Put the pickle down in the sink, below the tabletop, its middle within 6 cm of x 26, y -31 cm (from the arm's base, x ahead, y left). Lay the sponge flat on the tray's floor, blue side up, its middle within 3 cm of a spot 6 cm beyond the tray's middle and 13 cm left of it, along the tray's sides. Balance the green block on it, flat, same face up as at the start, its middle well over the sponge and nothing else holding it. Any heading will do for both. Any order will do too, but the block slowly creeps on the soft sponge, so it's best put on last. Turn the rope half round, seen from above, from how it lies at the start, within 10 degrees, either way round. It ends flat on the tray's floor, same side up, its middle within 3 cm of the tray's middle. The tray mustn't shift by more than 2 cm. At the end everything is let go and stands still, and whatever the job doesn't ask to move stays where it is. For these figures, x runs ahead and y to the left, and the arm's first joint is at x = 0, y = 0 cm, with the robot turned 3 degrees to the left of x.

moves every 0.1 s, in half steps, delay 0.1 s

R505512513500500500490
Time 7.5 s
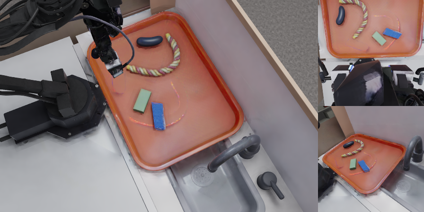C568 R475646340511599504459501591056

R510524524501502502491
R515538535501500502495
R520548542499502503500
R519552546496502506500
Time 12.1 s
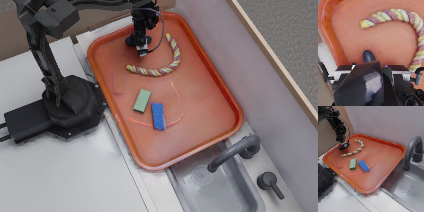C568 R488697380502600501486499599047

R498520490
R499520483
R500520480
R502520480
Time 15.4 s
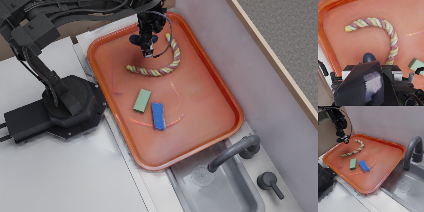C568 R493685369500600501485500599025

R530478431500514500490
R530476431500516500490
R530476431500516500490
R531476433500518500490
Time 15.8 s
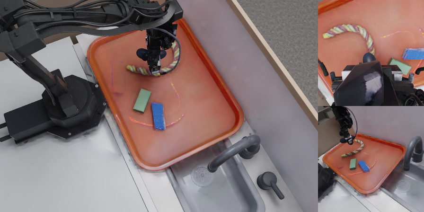C568 R498681355499600500492500600025

R533474434501520497490
R531476433499520498490
R530476431500522500490
R530476431500522500490
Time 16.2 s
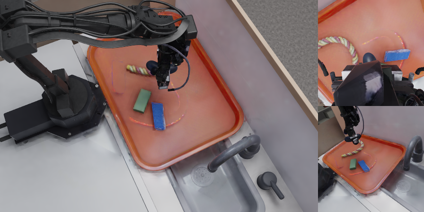C568 R504676343499600500504500600025

R530476431500524500490
R530478431500526500490
R530482431501528502490
R530484431499528503490
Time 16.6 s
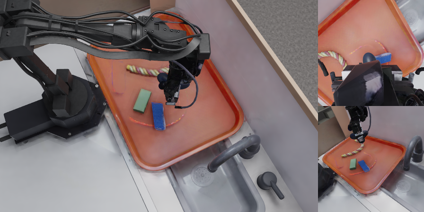C568 R510669330501600500520500598025

R530486431499526503490
R530488431501526502490
R529492429501524502490
R528496428501522502490
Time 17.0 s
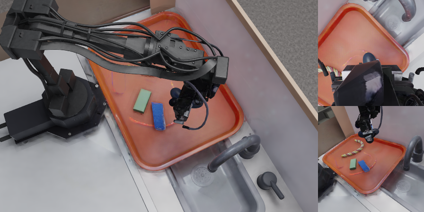C568 R516665318501600500537500593025

R528500428501522502490
R528506428502520504490
R531508429502516504490
R529510429501514502490
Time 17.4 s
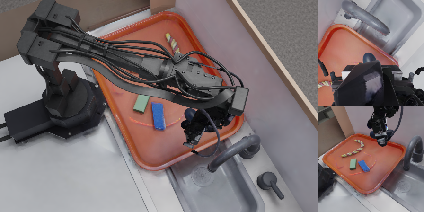C568 R523663304501600499549500587025

R528510428501514502490
R528512428502514504490
R529512429502510504490
R528512428501508502490
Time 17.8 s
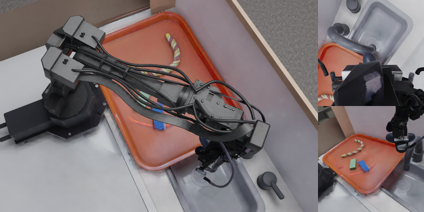C568 R529663291501600499557500582025

R527522430501508502490
R526532433501506502490
R519554451
R512572467
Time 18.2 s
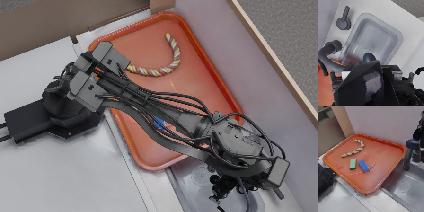C568 R534666279501600499560500580025

R506582484
R501584493
R497586499
R496586500
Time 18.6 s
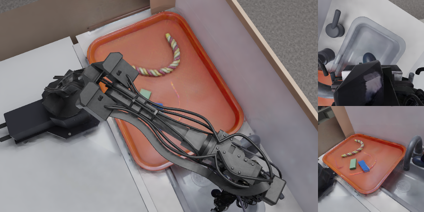C568 R537678275502600499560500580025

R496586500
R496586500
R496586500
R494586500
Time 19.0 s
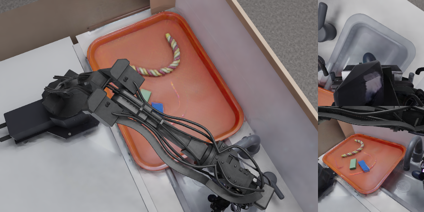C568 R537693275502600499560500580025

R494580502
R494572502
R496546500
R496540500
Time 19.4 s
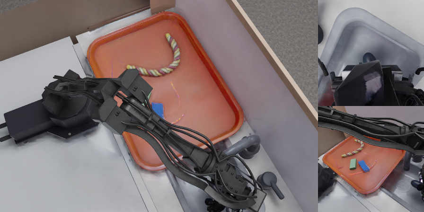C568 R537706275501600499560500580025

R496542500
R496534500
R494532502
R496532500
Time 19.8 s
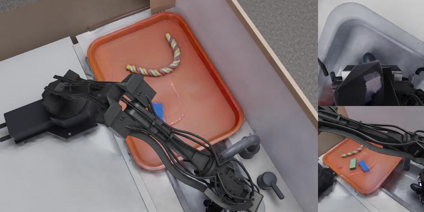C568 R537711275501600499560500580025

R496524500
R494524500
R496524500
R496520500
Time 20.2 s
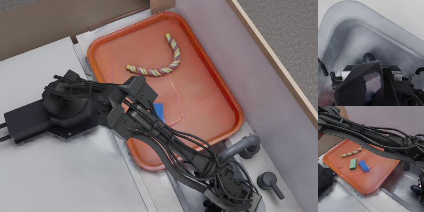C568 R537714275501600499560500580025

R496522502
R496524500
R496526500
R496526500
